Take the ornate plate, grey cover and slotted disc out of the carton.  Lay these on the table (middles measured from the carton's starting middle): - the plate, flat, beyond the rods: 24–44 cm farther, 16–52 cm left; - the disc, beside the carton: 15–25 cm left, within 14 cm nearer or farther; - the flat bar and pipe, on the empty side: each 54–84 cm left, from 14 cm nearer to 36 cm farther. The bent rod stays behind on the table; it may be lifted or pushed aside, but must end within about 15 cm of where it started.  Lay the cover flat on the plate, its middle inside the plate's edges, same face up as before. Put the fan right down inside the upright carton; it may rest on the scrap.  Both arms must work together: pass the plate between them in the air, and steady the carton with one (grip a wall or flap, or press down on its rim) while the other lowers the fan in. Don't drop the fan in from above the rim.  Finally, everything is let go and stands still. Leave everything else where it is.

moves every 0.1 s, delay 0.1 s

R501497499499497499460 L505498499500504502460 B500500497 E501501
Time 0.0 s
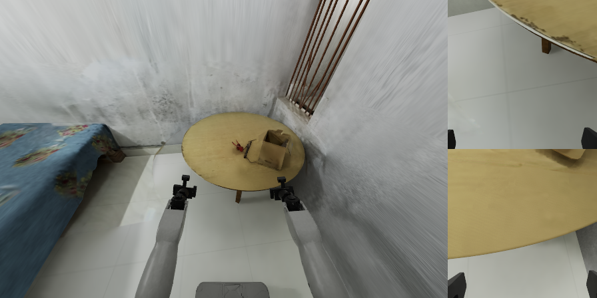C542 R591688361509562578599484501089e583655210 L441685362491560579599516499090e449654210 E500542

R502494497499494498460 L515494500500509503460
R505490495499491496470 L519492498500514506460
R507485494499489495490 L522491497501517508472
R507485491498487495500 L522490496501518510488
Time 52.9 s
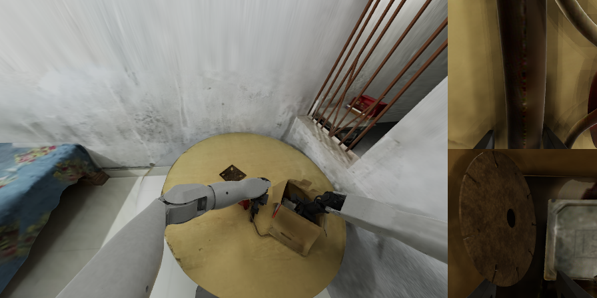C542 R596681320465593512548507587044e665576235 L550701345502600503411501545035e458609297 E500542

R498502498
R498502498
R498502498
R498502498
R498502498
R498502498
R498502498
R498502498
R498502498
R498502498499500500460 L500500500500500500466
R498502498499500500460 L500500500500500500466
R500503501501500499471 L501500498499500500480
R503503502501500499491 L501500498499501500481
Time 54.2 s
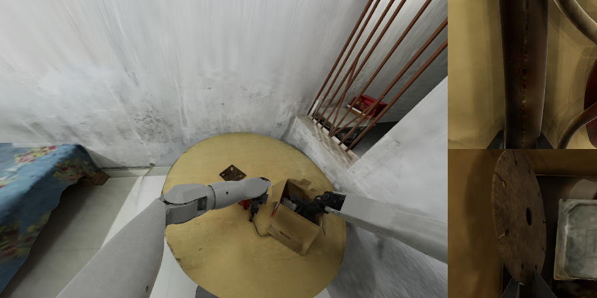C542 R594680321463592511548508587002e665576235 L550701345502600503410500544021e458609297 E500542

R503504499 L501500498499501500481
R503503498
R502502498
R502502497
R502503497
R502503497 L500494499505500497490
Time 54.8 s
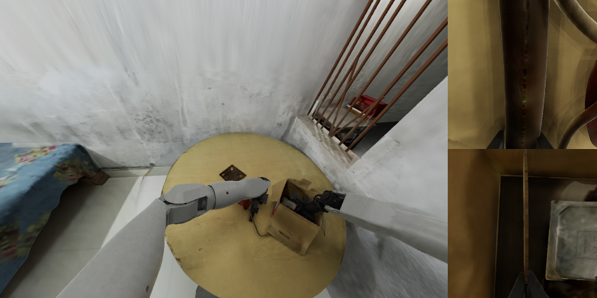C542 R595681321463592512548508587002e665576235 L550701345502600503411500545021e457609297 E500542

R501502498 L500487499511500494490
R501501499 L500487505510496495490
R502501499 L496491514506491498490
R505492497 L498496521504487501490e506511492
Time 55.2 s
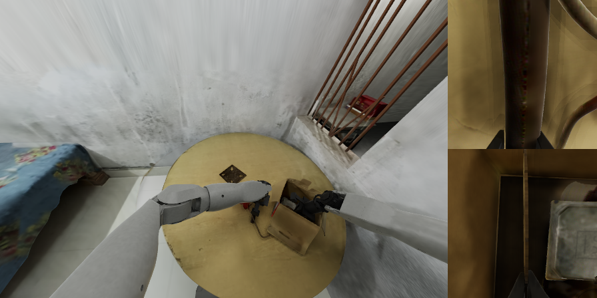C542 R595681321463592512548508587002e665575235 L551698345508599513409502541021e454610296 E500542

R509484495 L503496521502486500490e514512491
R510471496500501499499 L506499515501488500490
R510462498 L506500512501490501490
R507460502501501499499 L506498512501491501490
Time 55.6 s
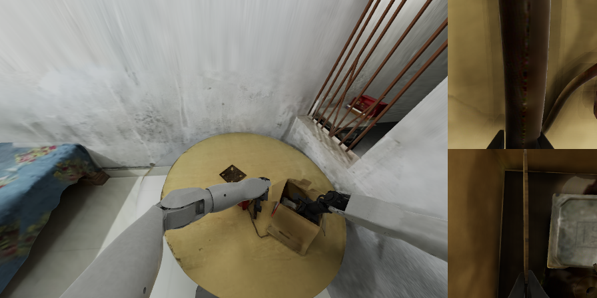C542 R597674319466593512548506587002e667571232 L552698352504599516403500525021e458613294 E500542

R505460503 L503494512500493500490
R504461500500501500499 L497492511500494501490
R505460500 L495490512500494501490
R504471501 L495493510500496501490
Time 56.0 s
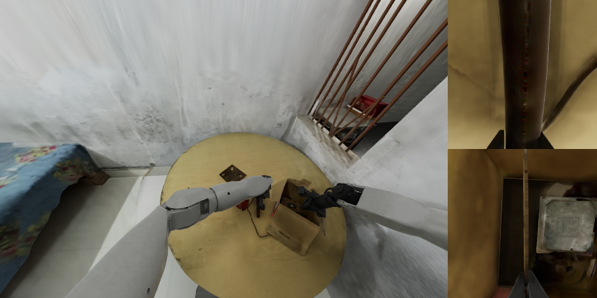C542 R598659321466593515549504587002e669565228 L553697354503599515401501516021e461613294 E500542

R505463501500502500499 L490483507498499501490
R505449500500502499499 L482472505496502501490
R498441502501496499499 L478454509496503501490
R497443508502492497499 L471445515497502502490
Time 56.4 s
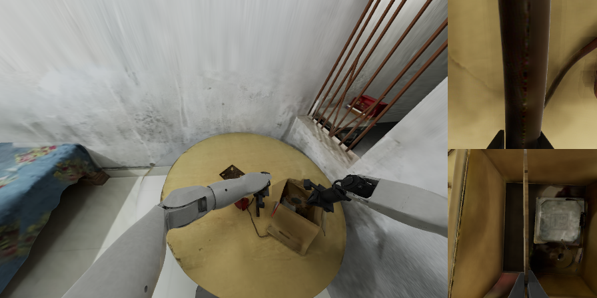C542 R599642321467593516548502588002e670560226 L550689353503600507402501518021e457611296 E500542

R490466505500489496499 L472450514498502501490
R483485502498487497499 L475458510499502501490
R482493503498487498499 L476467506499501502490e476478512
R479496503497485497499 L472476505499499501490e472480509
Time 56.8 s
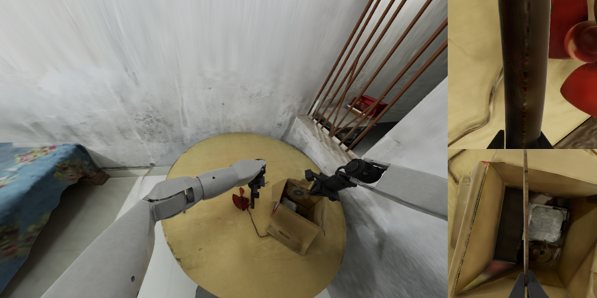C542 R594633323470595510532500595002e669560230 L541673355502600502402501521021e446604300 E500542

R479497505497483496499 L466478509
R476497506497482496499 L459486508501496501490
R474497506498481496499 L455494506501495502490
R476497506498482496499e487518530 L457497503501496501490
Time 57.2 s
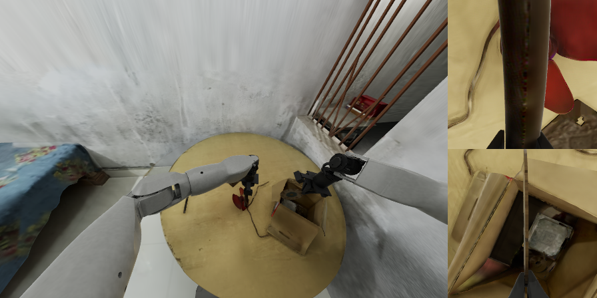C542 R586633326476597501507500600002e666566241 L528669356501600502402501518021e435600300 E500542

R477497506497482496499e486518530 L459497502501496501490
R476501503496482496499 L459497502501496501490e465489494
R476503501496482495499 L459497502501496501490e465488494
R477497505497482495499 L458496503501496501490
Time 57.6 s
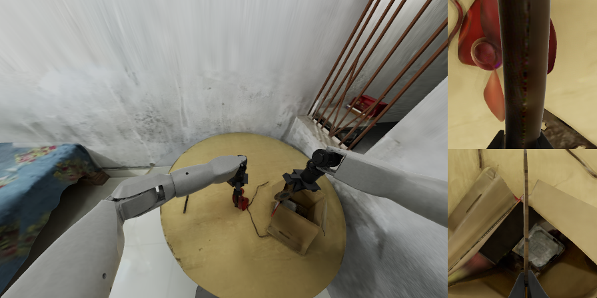C542 R578635327483598493484504599002e661571251 L516670354501600501401501515021e424599298 E500542

R477494507498481495499 L458494505502495501490
R478495508498482495499 L458495504502495501490
R477496506497482495499 L459497502501496501490
R478497505497482495499 L459497502501496501490
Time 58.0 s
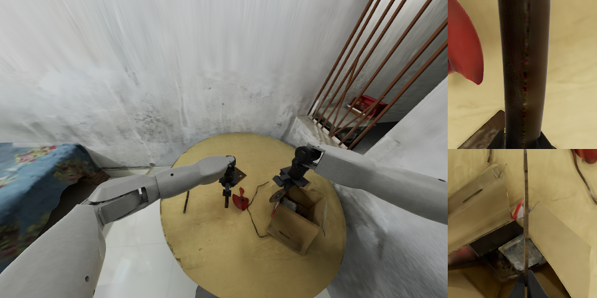C542 R569634330494599487455509589002e653574265 L500669354501600502400501509021e411596293 E500542

R479497505498483495499e482492531 L459497502501496500490
R483496504498486496499e485487526 L459497501501496500490
R487493506498488496499 L457497502501496501490e471487487
R493490506499494498499 L458497501501496502490e473486488
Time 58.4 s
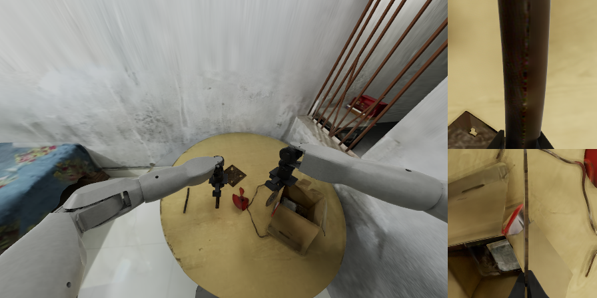C542 R562636331503599484437514577002e647573274 L486670353502600501400502504021e401593288 E500542

R498493503 L458494503502496502490
R504498499e502485503 L459493504502496501490
R505498497e503483502 L459494504502496501490
R505494500 L458498503501497501490
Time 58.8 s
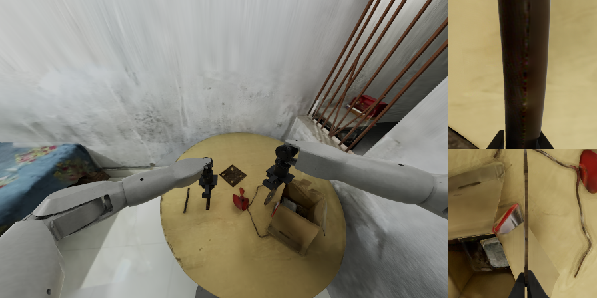C542 R560636331504599483435515575002e646571277 L472670353501600502400501499021e392590283 E500542

R504491503 L459502501501497501490
R503498499 L464510501501497501490
R502502497 L468519500501497502490
R502502497 L477527500
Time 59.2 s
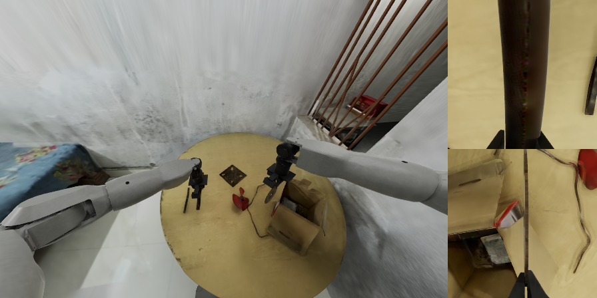C542 R561634333503599484436514575002e646568278 L459674353502600503400502496021e386589278 E500542

Re501491502 L484531500e501505498
Re501491502 L489533500e504506500
R499496503 L492530502
R499499501 L496514506
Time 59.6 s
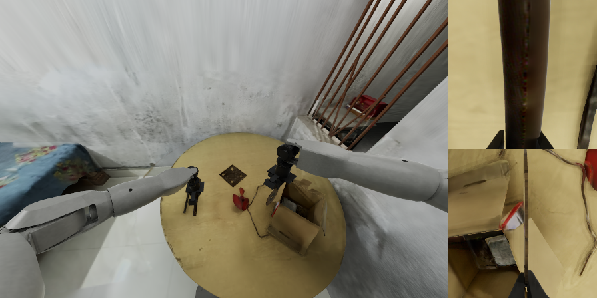C542 R561634332504599484436515576002e646567278 L454689350501600501400501496021e386592276 E500542

R500502499 L496512505
R500503498 L496515505
L496517503
L497515501
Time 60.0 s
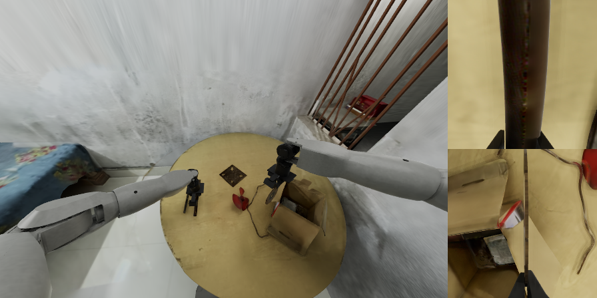C542 R561634332504599484436515576002e646566278 L454694352501600503400501496021e388595276 E500542

L497511502
L498508503
L498506504
L498503505
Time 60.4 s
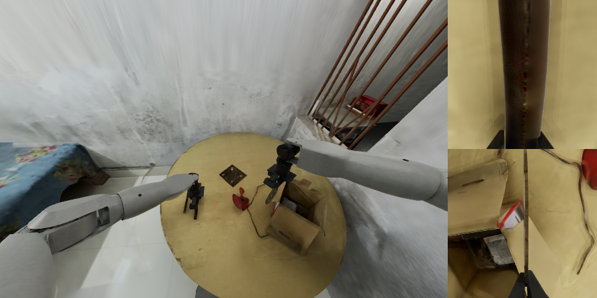C542 R561634332503599484436515576002e646566278 L454700351501600502400501496021e390597276 E500542

L497504503
L497505503
L497506502
L497504502
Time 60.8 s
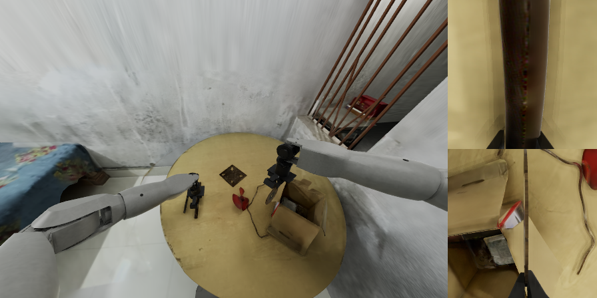C542 R561634332503599484436515576002e646566278 L454701353501600503400501495021e391598277 E500542

L497501501
L497500501
L497500501
L497500501
L497500501
L497500501
L498500500
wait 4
R497500501501496499499 L499500500500500500525
R493501501503493498499 L499500500500500500525
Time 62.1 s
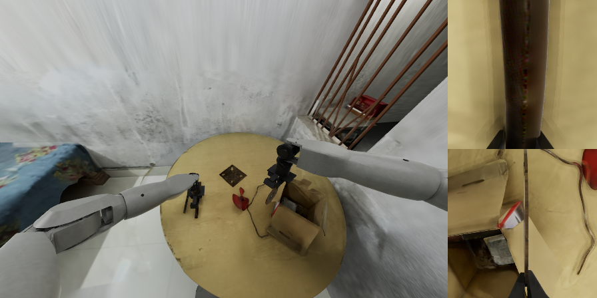C542 R561634332504599484436515575002e646566278 L454701353501600503400501496022e391598277 E500542

R488501502504488496499 L499500500500500500520
R484501501505483495499
R481501502506481495499 L500488500
R481501502506482495499 L500476500
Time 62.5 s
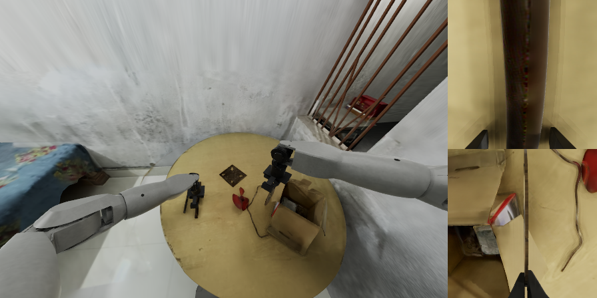C542 R556635333512599493423514562002e642566283 L453701353499600503400500496043e390597276 E500542

R485501502504485495499 L501465500499498498500
R487500501504486496499 L501459503498497497500
R488500502504488497499e491507507 L501456506498496497500
R487500502504486496499e490509507 L501461502495492495500
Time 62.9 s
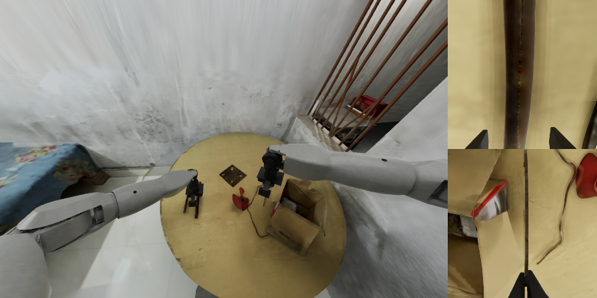C542 R551635334518598502413515547002e638566287 L453688351501600499400501491043e387593276 E500542

R484504500504483495499 L503466497491489492500
R481504499505482495499 L503473497490488491500
R481504499505482495499 L501477498490487492500
R483502502506482495499 L502478497490487492500
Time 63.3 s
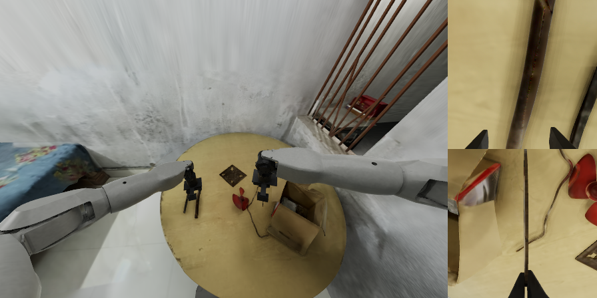C542 R546637335524596513405520526002e633568291 L455678348514598485404510475043e384589276 E500542

R483500503506482495499e488509507 L501479498490487492500
R484502502506482495499e489513505 L500478499490487492500
R485508500505482494499 L500478499490487492500
R489514496503482493499 L501478498490487492500
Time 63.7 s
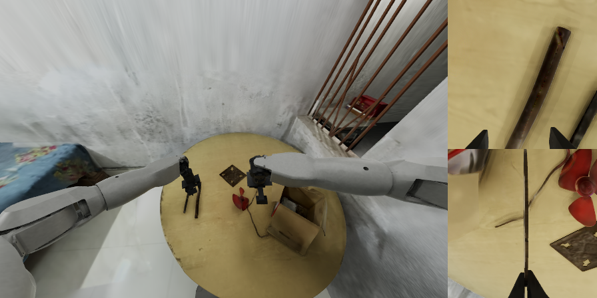C542 R540637337526593528403526504002e629570293 L456670346529592473412514456043e382587275 E500542

R491514497503483493499 L501479498490486492500
R495516498504483492499e495521497 L501479498490486492500
R498518498504483491499e497527493 L501479497490487492500
R502527493502484490499 L501479497490487492500
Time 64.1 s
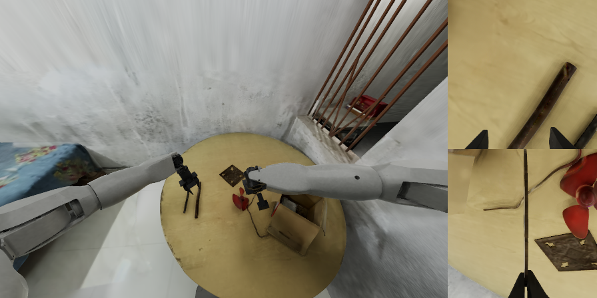C542 R538642338528587540409537482002e627574294 L458662344544583466424515437043e380585273 E500542

R504531491501484490499 L500480497490487493500
R504529494502484490499e501528487 L500480497489487493500
R505528497502485490499e502533483 L500481495489487492500
R509535495502488491499e504534480 L501481495489486492500
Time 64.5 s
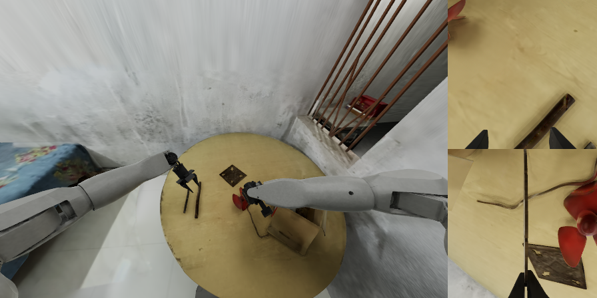C542 R538651337529582550421549464002e627583290 L459654342559572463438512422043e377584270 E500542

R513543490500491493499 L500481495489486492500
R514541491499495496499 L500481495489487492500
R513532498500498498499e506525479 L501482494490488492500
R508516503e504524480 L501489496494493496500
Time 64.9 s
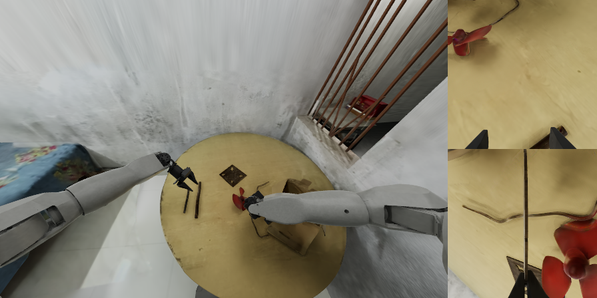C542 R543667334530581551428554457002e628592284 L459647340573559466455504411043e374584266 E500542

R509520498e504522481 L500492497496495497500
R510527493 L502490499496494496500
R510524494 L503489499496494496500
R507516498 L500494500498497498500
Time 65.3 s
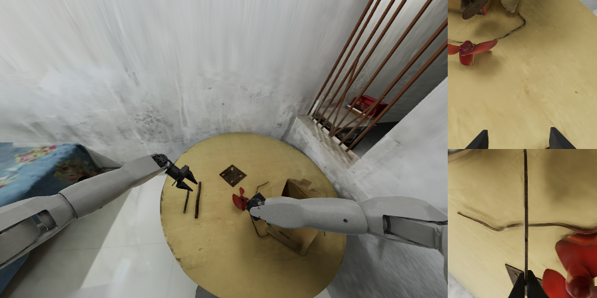C542 R546676332530581550428554456002e629598279 L459645339578553467461500408043e373583264 E500542

R505510501e501514488 L500497501
R504509502e501515487 L501497501
R504513496 L502497501
R504514493 L502497502
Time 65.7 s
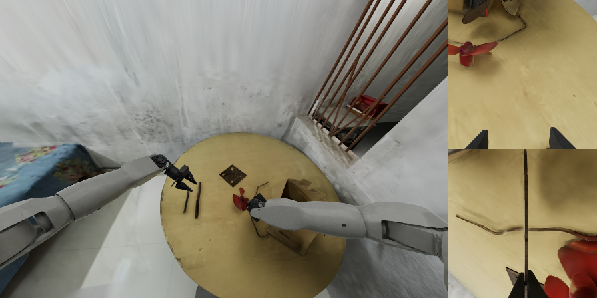C542 R546678334530580552427554457002e630602276 L459644339578553467462499407043e372583263 E500542

R503509497 L501497502
R503507499 L501497501
R502506500e499509493 L501498501
R501504500e499508493
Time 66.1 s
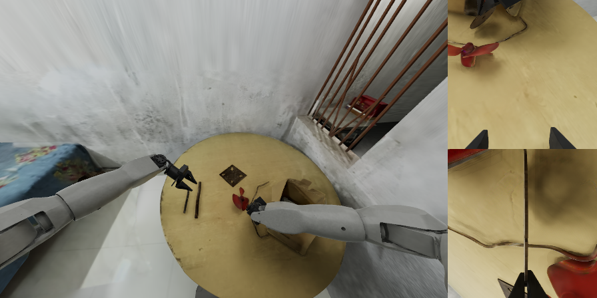C542 R547681333530580552428554457002e630603274 L459644339579553468463499407043e372583263 E500542

R501504497
R501503498
hold
hold
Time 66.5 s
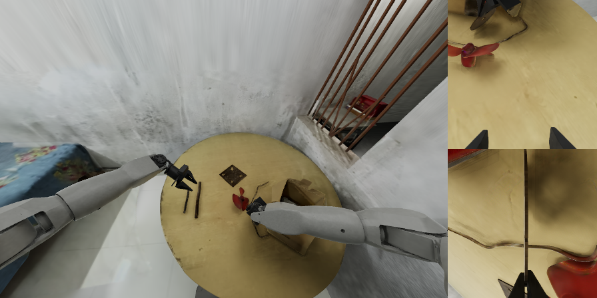C542 R547682333530581551428554457002e629605273 L459644339579553468463499407043e372583263 E500542

hold
hold
hold
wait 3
R501504500501500500540
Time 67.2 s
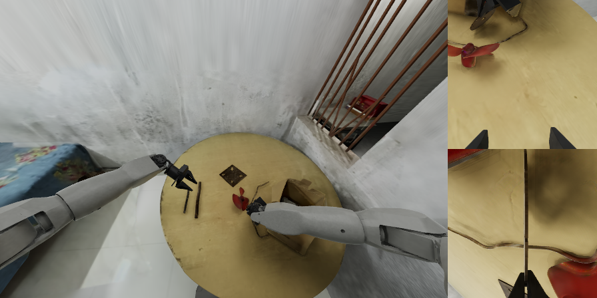C542 R547682333530580551428554457002e629605273 L459644339579553468463499407043e372583263 E500542

R501509500500500500540
R500511499499500500540
R499513498499500500540
R498513498500500501540
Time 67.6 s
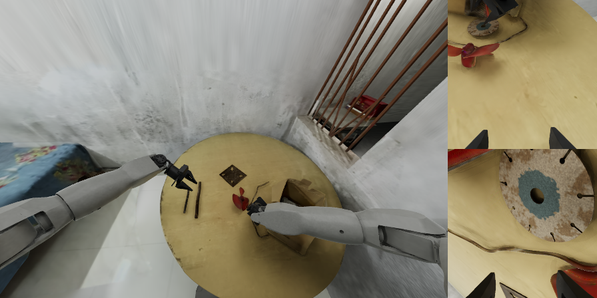C542 R549685334531579552429556457060e629606273 L459644339579553468463499407043e372583263 E500542

R499513499500500501531e497509494
R502512500499500500514e499508493
R504513499498501500505
R499505498
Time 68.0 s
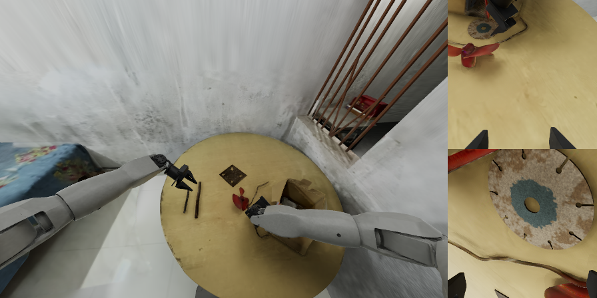C542 R550689333531580552429556457089e628608271 L459644339579553468463499407043e372583263 E500542

R494497498
R488491495
R484487492
R482476489
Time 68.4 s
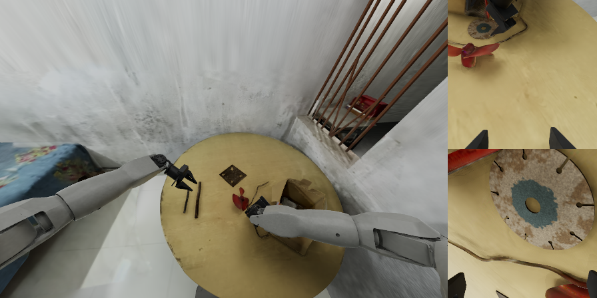C542 R548687333532579552429557458089e628608271 L459644339579553468463499407043e372583263 E500542

R482465489
R488454491499505505500
R496448494497511508500
R504447497497515509500e512472515
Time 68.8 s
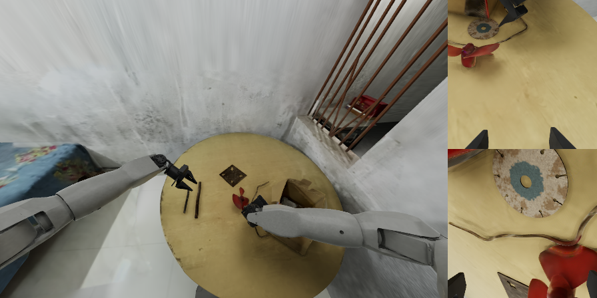C542 R542671327531583547423551461089e628606273 L459644339579553468463499407043e372583263 E500542

R508451497497516508500e513465518
R509449498497517509500e514463517
R509448500497517509500
R515455503497517509500
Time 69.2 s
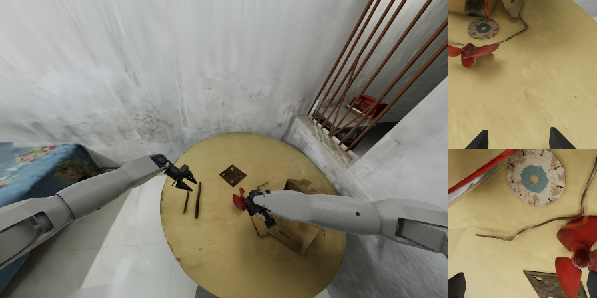C542 R545652326530589535410539479089e633595277 L459644339579553468463499407043e372583263 E500542

R520465501497517509500e521465501
R528476501496516508500e527461496
R533478504496517509500e529462490
R538479512498516508500
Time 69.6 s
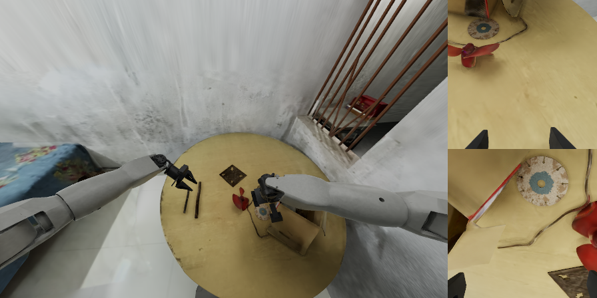C542 R554642325525594522404527498089e641584276 L459644339579553468463499407043e372583263 E500542

R539489511498515507500
R537499505496514507500
R538501504496513506500e523479478
R538501505496513506500e521479478
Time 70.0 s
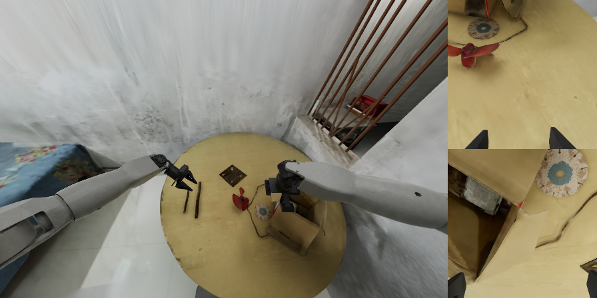C542 R566639329520597516403518513089e650577269 L459644339579553468463499407043e372583263 E500542

R538494510498514506500
R537494511499514506500
R537497507497513506500
R536498506497513507500
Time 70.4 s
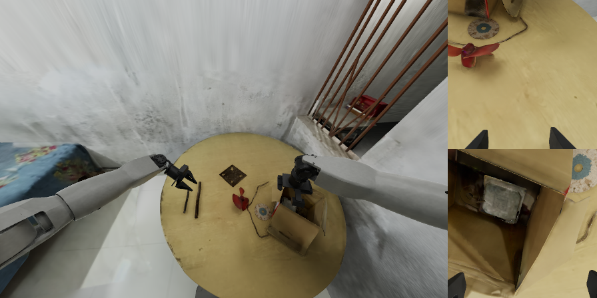C542 R582639331513599507406510532089e658570259 L459644339579553468463499407043e372583263 E500542

R537498507497513507500
R537500507497513507500
R536502507497513506500
R530512505497511505500
